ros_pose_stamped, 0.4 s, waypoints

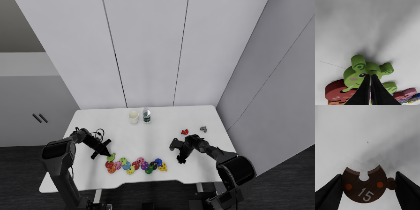R 261 -193 52, 6 12 -99, 83 -55 -2, 60. L 303 268 27, -19 -51 -84, 67 -69 27, 0. Camera -81 -15 880, 69 -4 -72, -5 -100 1
right_pose: {position: {x: 0.2605, y: -0.1927, z: 0.0517}, orientation: {x: -0.879, y: -0.472, z: -0.054, w: 0.041}}
right_gripper: {position: 0.0605}
left_pose: {position: {x: 0.3031, y: 0.2678, z: 0.0265}, orientation: {x: 0.900, y: 0.330, z: -0.184, w: 0.217}}
left_gripper: {position: 0.0000}

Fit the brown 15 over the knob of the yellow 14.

right_pose: {position: {x: 0.2186, y: -0.1313, z: 0.0505}, orientation: {x: -0.920, y: -0.384, z: -0.067, w: 0.034}}
right_gripper: {position: 0.0499}
left_pose: {position: {x: 0.3013, y: 0.2689, z: 0.0228}, orientation: {x: 0.902, y: 0.329, z: -0.183, w: 0.210}}
